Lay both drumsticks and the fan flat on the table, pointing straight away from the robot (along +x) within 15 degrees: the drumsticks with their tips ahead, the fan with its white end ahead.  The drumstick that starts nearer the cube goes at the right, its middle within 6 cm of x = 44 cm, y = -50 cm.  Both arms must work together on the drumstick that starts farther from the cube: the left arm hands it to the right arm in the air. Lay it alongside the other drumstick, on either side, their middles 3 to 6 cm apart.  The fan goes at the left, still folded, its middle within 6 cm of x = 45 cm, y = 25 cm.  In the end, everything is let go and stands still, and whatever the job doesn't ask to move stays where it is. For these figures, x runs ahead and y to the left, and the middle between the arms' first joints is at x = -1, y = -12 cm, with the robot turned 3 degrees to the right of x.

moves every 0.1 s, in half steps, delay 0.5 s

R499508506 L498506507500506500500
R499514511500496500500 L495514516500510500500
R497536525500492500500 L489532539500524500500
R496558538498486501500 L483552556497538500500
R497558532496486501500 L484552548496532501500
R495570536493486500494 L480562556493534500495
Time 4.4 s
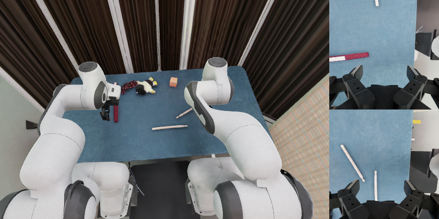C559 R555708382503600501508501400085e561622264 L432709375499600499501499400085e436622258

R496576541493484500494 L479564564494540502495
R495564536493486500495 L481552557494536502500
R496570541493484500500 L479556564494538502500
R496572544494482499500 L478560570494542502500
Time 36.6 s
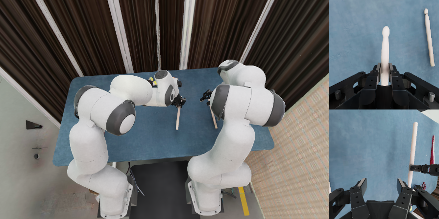C559 R564745415437577494423436496058e568622332 L527753413533594503593468484014e455627332

R433488481 L518514534493484488490
R425500487 L518514529496490491490
R426508489 L518514527497494492490
R436510491 L517514525497494492490
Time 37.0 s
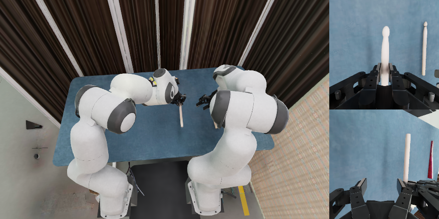C559 R557745406437578493423437494058e566619324 L528752417537593504593463500014e455628333

R445518494 L517514525497496492490
R458520497 L515516523497496492490
R464522500 L514516522498498494490
R471522502 L512512516
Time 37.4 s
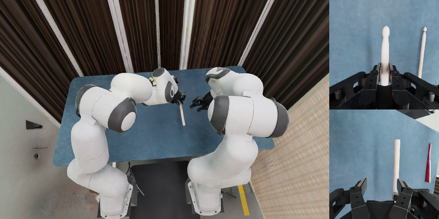C559 R547745403438578493423437492058e564618320 L528752418539592504592461506014e455629334

R475522504 L507508510
R479520506 L504500502
R482522509 L499496498
R482524509 L498494497
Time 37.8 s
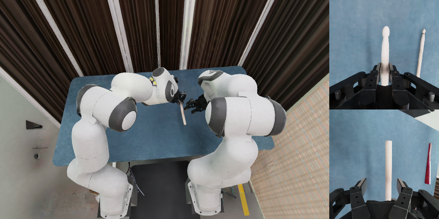C559 R539748401438578493422437493058e562617320 L529753420540591504591459509014e455630336

R482526509 L496494495
R483528511 L495494496
R487524510 L495494496
R490520510 L496494495
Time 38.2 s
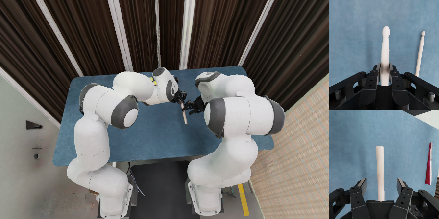C559 R535750400438578494422438494058e561618320 L531755422542591503590458510014e456632339

R493516510 L495494494
R494514512504496502500 L495494494
R494512512504496502500 L495496494
R496512511 L495496494
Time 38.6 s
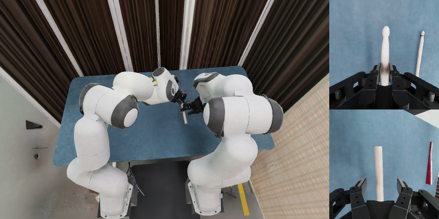C559 R534751400438578494422438494058e560618321 L531755422542591503590458509014e456632339

R497510510 L495498494
R499504511 L495500494
R501500512 L495502494
R500496510 L496502495
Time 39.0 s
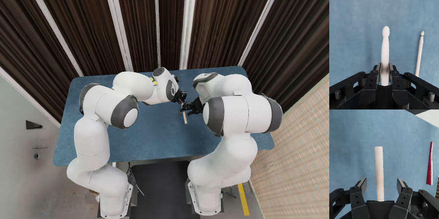C559 R533752400438578494422438494058e560618322 L531754422542591504590458509014e456632338

R501496504
hold
hold
R500498497
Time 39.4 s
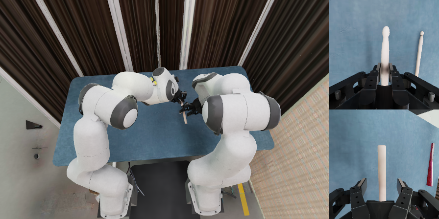C559 R533754401438578494422437492058e560619324 L531754422542591504590458508014e456631338

R500498497498500501460
R500498497498500501460
R500498497498500501460
R500498497500500500460
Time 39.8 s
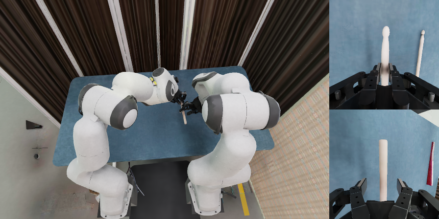C559 R533754402438578494422438492058e560619324 L530754421542591503590458509014e456631338

R499498498500500500475
R502500499500500500485
R502500499500500500485
R502500499500500500485
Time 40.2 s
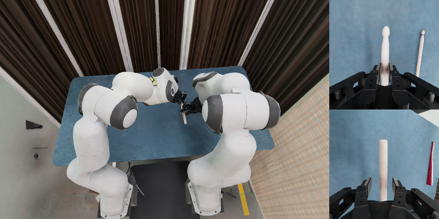C559 R533754402438578494422437492033e560619324 L530754421542591503590458509014e456631338

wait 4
L501500502500500500536
L501500502500500500536
L501500502500500500536
L501500502500500500525
L503500500500500500513
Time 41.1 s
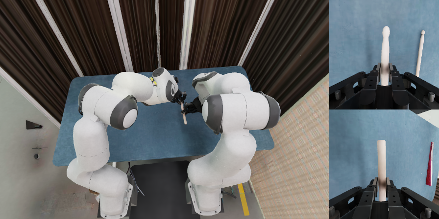C559 R532754402437578494423437492015e560619324 L530754421542591503590458509014e456631338

R498500497
R498500497
R498500497
R498500497
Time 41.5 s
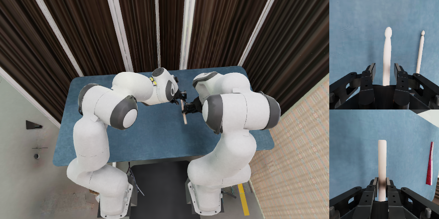C559 R533754402437578494423437492014e560619324 L530754421542591504590458509043e456631338

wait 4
R510502500501500494490 L496488501
R521506501501500489490 L489476499
R548514506502500476490 L468456497498500504500
R573520510503500465490 L448438492497500510500
R573518510502502466490 L445440487496500511500
R580516512501504462490 L427452480495500524500
